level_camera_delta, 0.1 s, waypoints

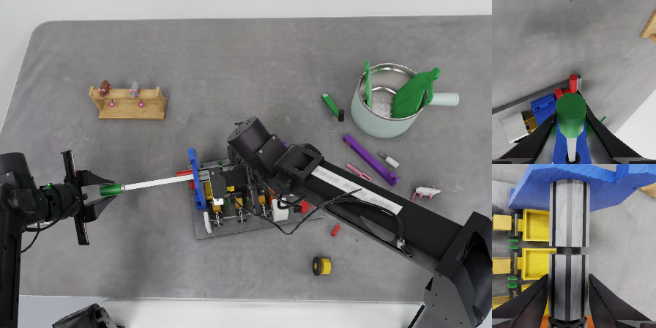R -41 728 320, -40 84 37, -16 -46 87, 30. L -291 724 276, 48 75 46, -15 -44 88, 20. Camera 866, -3 91 41, 100 3 0

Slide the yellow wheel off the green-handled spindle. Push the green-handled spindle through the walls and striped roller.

R500500500500500500470 L511498501501501496480
